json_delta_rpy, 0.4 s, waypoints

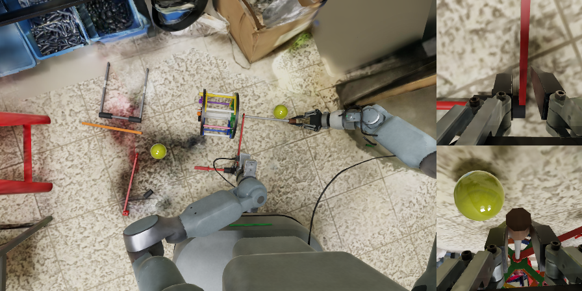R 443 -213 92, 6 72 -69, -100 9 1, 22. L 267 21 35, 32 1 -95, -8 -100 -3, 18. Camera 293 200 1105, 5 -9 -100, -1 -100 9

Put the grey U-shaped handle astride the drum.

{"right": {"position": {"x": 0.2, "y": 0.1, "z": 0.2}, "grip": 0.00}, "left": {"position": {"x": -8.6, "y": 6.1, "z": 41.6}, "rotation": {"roll": -1.9, "pitch": 0.5, "yaw": 2.6}, "grip": 0.49}}
